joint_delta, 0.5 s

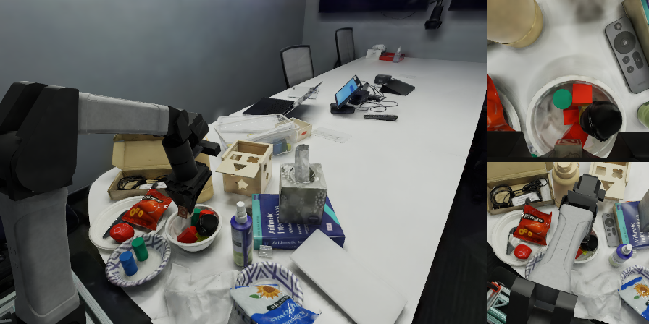R joints 14 107 83 -55 -1 2, 338 90 119, 19 6 -98, 22 -98 -2, 26. Camera 60 -347 558, 65 55 -52, 63 -78 -3

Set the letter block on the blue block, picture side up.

R544294270624438402489
